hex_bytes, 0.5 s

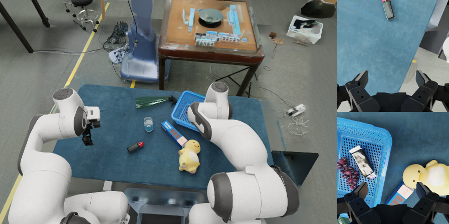R 232 955 551, 1 100 4, -21 4 -98, 85. L -364 890 434, 0 100 -2, 25 -2 -97, 85. Camera 1194, 2 84 55, 100 -2 0

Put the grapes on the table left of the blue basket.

5A2266B7E7F980097B00027F8387EC7E5813416003
